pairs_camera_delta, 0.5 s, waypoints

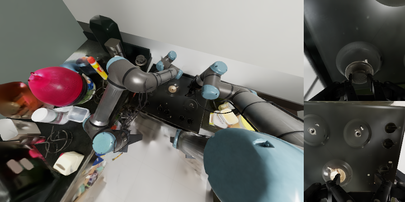R 302 -80 726, -15 30 94, -37 87 -33, 83. L 76 -344 997, -32 12 94, -56 78 -29, 39. Camera 855, -4 -37 -93

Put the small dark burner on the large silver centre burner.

R: position x=+0 y=+0 z=+0 rotation rx=+0.0 ry=+0.1 rz=+0.0 | L: position x=-77 y=-90 z=-125 rotation rx=+0.1 ry=+0.1 rz=+0.0 grip=-15
